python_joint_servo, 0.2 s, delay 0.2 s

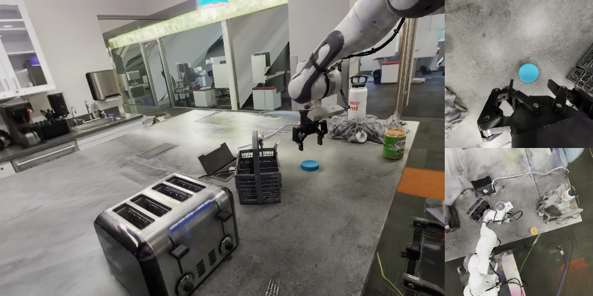R joints -26 39 -7 -96 3 135 -2, 579 -357 90, -2 -2 -100, 53 84 -2, 88. Camera 228 579 504, 62 -70 -36, -77 -62 -14
arm.servo_j([-0.446, 0.677, -0.119, -1.668, 0.051, 2.350, -0.035])
arm.gripper.move(0.088)

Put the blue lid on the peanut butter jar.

arm.servo_j([-0.466, 0.710, -0.103, -1.660, 0.073, 2.389, -0.066])
